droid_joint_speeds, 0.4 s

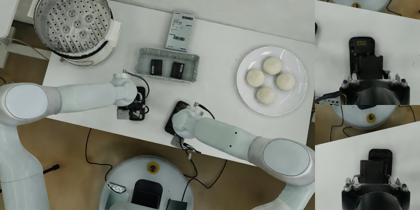R joints 36 71 -108 97 -4 -4 -44, 417 -88 44, 8 -2 -100, 26 97 0, 59. L joints -39 -68 116 -90 6 -10 37, 466 154 43, 7 1 -100, -18 98 0, 58. Camera 317 -4 1233, 12 3 -99, 22 -98 -1

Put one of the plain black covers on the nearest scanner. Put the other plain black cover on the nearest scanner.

[-0.06, 0.08, 0.09, -0.07, 0.02, -0.03, -0.08, 0.45, 0.03, -0.09, -0.05, 0.03, -0.06, 0.04, 0.04, 0.48]
